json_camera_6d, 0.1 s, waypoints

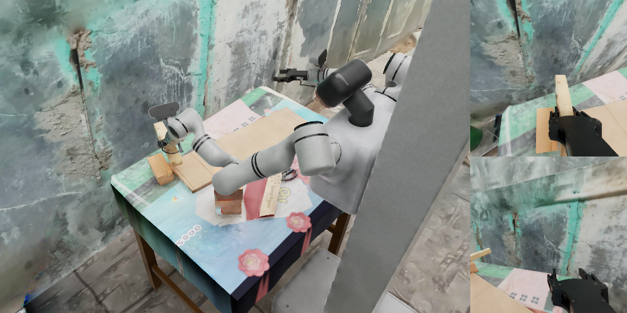R 191 -347 1614, -85 -12 52, 48 -59 65, 64. L -244 -46 1383, -30 14 95, 90 -30 32, 38. Camera 1040, 0 -73 -69
{"right": {"position": [0.191, -0.347, 1.614], "rotation": [-0.226, -0.800, -0.556, 0.484, -0.588, 0.649], "gripper": 0.064}, "left": {"position": [-0.244, -0.046, 1.383], "rotation": [-0.329, -0.944, 0.034, 0.897, -0.301, 0.324], "gripper": 0.038}}

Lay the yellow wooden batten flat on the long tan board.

{"right": {"position": [0.191, -0.347, 1.614], "rotation": [-0.226, -0.800, -0.556, 0.484, -0.588, 0.649], "gripper": 0.064}, "left": {"position": [-0.220, -0.071, 1.396], "rotation": [-0.294, -0.954, 0.053, 0.918, -0.267, 0.292], "gripper": 0.000}}
